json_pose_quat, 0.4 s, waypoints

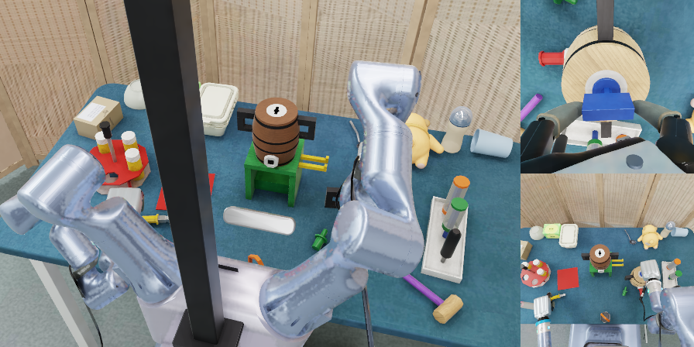R 421 -222 175, 7 -13 -99, 99 16 5, 45, tips 3 67 133, 5 133 140, -7 87 84, -25 86 81, -44 91 80. L 279 314 46, 35 -6 -93, 89 32 32, 27, tips -1 68 136, 1 119 143, 11 83 87, 29 84 82, 48 90 80. Camera -438 -171 1050, 67 17 -72, 24 -97 0
{"right": {"position": [0.421, -0.222, 0.175], "rotation": [0.071, 0.648, 0.757, -0.028], "gripper": 0.045, "thumb": [0.003, 0.067, 0.133], "index": [0.005, 0.133, 0.140], "middle": [-0.007, 0.087, 0.084], "ring": [-0.025, 0.086, 0.081], "little": [-0.044, 0.091, 0.080]}, "left": {"position": [0.279, 0.314, 0.046], "rotation": [0.163, 0.579, 0.795, 0.082], "gripper": 0.027, "thumb": [-0.001, 0.068, 0.136], "index": [0.001, 0.119, 0.143], "middle": [0.011, 0.083, 0.087], "ring": [0.029, 0.084, 0.082], "little": [0.048, 0.090, 0.080]}}

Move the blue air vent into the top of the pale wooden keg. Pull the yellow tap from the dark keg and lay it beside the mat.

{"right": {"position": [0.420, -0.222, 0.175], "rotation": [0.071, 0.648, 0.758, -0.028], "gripper": 0.035}, "left": {"position": [0.278, 0.314, 0.048], "rotation": [0.164, 0.578, 0.795, 0.080], "gripper": 0.034, "thumb": [0.000, 0.069, 0.136], "index": [0.001, 0.118, 0.143]}}
